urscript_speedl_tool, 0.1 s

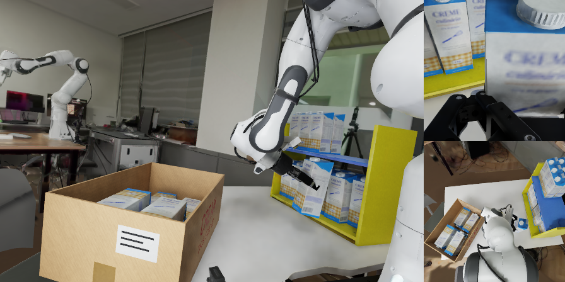R 385 168 796, 89 45 3, 4 -1 -100, 67. Camera 359, 1 7 100, 99 -12 0

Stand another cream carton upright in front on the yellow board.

speedl(in_tool([-0.024, 0.006, 0.116, 0.29, 0.19, -0.12]), a=5)
rq_move(170)
